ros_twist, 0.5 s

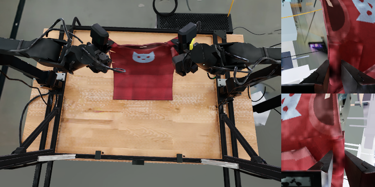R 93 -119 349, 67 60 -44, 35 27 90, 12. L 83 120 340, 66 -59 -46, -34 31 -89, 12. Camera -253 -2 913, 25 0 -97, 4 -100 1

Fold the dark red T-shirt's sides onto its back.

right_twist: {linear: {x: 0.030, y: -0.002, z: 0.043}, angular: {x: 0.07, y: -0.10, z: 0.12}}
right_gripper: {position: 0.000}
left_twist: {linear: {x: 0.031, y: 0.000, z: 0.042}, angular: {x: -0.07, y: -0.08, z: -0.11}}
left_gripper: {position: 0.000}
